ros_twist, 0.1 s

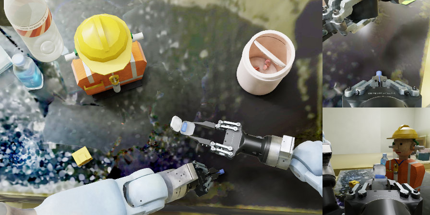R 426 -119 150, 47 88 -10, 88 -47 0, 34. L 328 -177 10, 13 -70 -71, -98 -19 0, 4. Camera 160 19 1231, 30 -6 -95, -19 -98 0

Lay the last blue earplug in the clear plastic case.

right_twist: {linear: {x: 0.000, y: 0.000, z: 0.000}, angular: {x: 0.00, y: 0.00, z: 0.00}}
right_gripper: {position: 0.000}
left_twist: {linear: {x: 0.009, y: 0.001, z: 0.015}, angular: {x: -0.02, y: -0.03, z: 0.01}}
left_gripper: {position: 0.000}
